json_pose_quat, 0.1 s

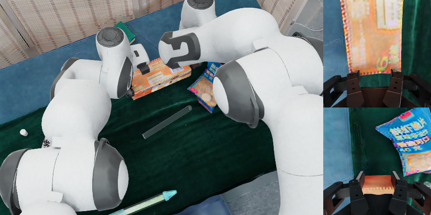R 641 -304 88, 0 3 -100, -100 -3 0, 50. L 629 -70 83, -1 -2 -100, -100 -3 1, 48. Camera 139 6 1252, 30 -13 -94, -39 -92 0
{"right": {"position": [0.641, -0.304, 0.088], "rotation": [0.012, -0.719, 0.695, 0.011], "gripper": 0.050}, "left": {"position": [0.629, -0.070, 0.083], "rotation": [0.013, 0.717, -0.697, 0.003], "gripper": 0.048}}

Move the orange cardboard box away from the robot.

{"right": {"position": [0.618, -0.317, 0.096], "rotation": [0.015, -0.728, 0.686, 0.013]}, "left": {"position": [0.601, -0.098, 0.093], "rotation": [0.016, 0.726, -0.688, 0.013]}}
